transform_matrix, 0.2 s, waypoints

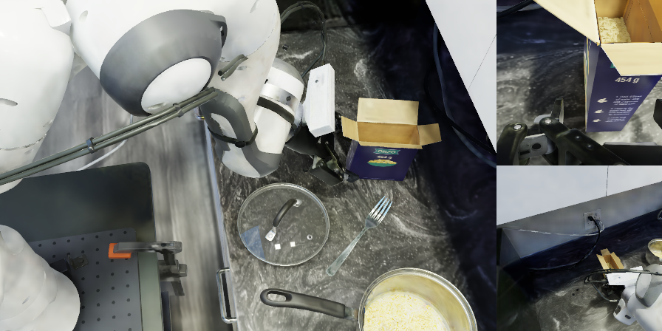R 588 201 39, 78 -20 -60, -24 -97 0, 88. Camera 286 -337 943, 9 52 -85, 98 -18 0
matrix: 0.578 -0.244 0.779 0.588 -0.144 -0.970 -0.196 0.201 0.803 0.001 -0.596 0.039; gripper: 0.088

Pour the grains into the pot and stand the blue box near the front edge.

matrix: 0.583 -0.246 0.774 0.590 -0.151 -0.969 -0.195 0.200 0.798 -0.003 -0.602 0.037
